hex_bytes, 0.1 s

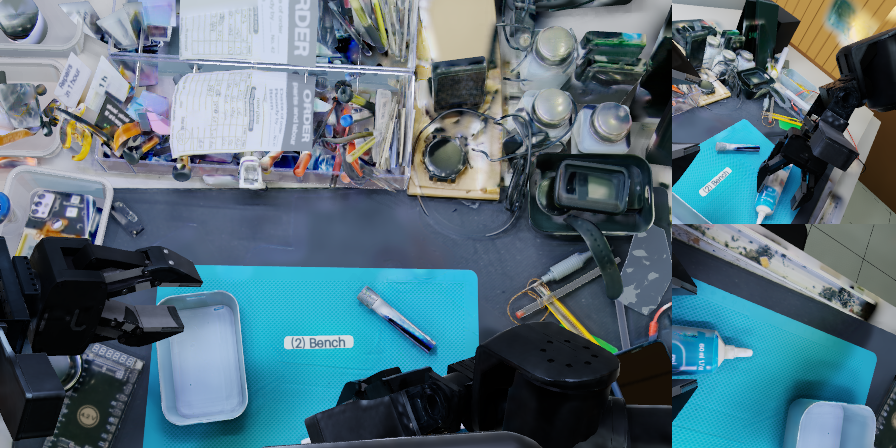R 27 1081 45, -44 88 -15, -31 1 95, 64. L -136 875 154, 84 54 9, -37 68 -63, 45. Camera 1118, 0 97 24, 100 0 0

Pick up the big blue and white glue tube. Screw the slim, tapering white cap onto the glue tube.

8837F970F80080080066B80080080080080080092D
